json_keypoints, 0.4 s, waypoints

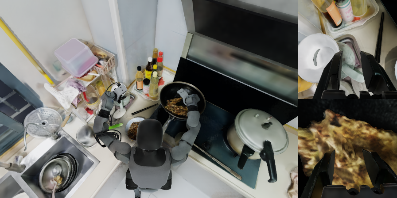R 414 -188 114, 36 36 -86, 65 -76 -5, 42. L 395 205 188, 60 -42 -68, -72 -64 -24, 27. Camera -176 17 999, 56 2 -83, 7 -100 3
{"right": {"points": [371.0, -231.3, 217.2, 394.3, -164.5, 115.5, 434.3, -211.3, 112.6]}, "left": {"points": [322.5, 255.3, 268.9, 377.7, 189.6, 181.8, 411.8, 220.0, 193.3]}}

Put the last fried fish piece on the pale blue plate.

{"right": {"points": [375.7, -226.8, 189.3, 400.9, -161.1, 88.1, 437.5, -203.8, 85.1]}, "left": {"points": [322.8, 254.8, 270.0, 377.9, 189.1, 182.8, 412.3, 219.8, 194.3]}}
